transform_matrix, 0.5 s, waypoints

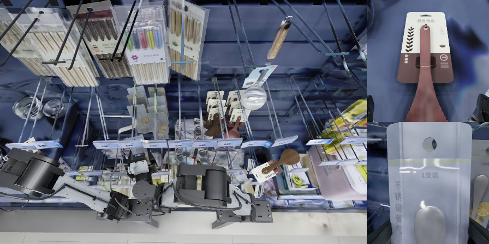R 193 169 964, 97 24 0, 24 -97 4, 62. L 187 659 831, 57 52 -63, 68 -73 1, 93. Camera -102 -6 1707, 49 1 -87, 1 -100 -1
right matrix: -0.013 0.241 0.970 0.193 0.037 -0.970 0.241 0.169 0.999 0.039 0.004 0.964; gripper: 0.062
left matrix: 0.459 0.682 0.570 0.187 0.436 -0.731 0.524 0.659 0.774 0.008 -0.633 0.831; gripper: 0.093

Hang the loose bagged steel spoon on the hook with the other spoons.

right matrix: -0.014 0.241 0.970 0.192 0.039 -0.970 0.241 0.165 0.999 0.041 0.004 0.964; gripper: 0.057
left matrix: 0.459 0.682 0.570 0.187 0.436 -0.731 0.524 0.660 0.774 0.008 -0.633 0.831; gripper: 0.094
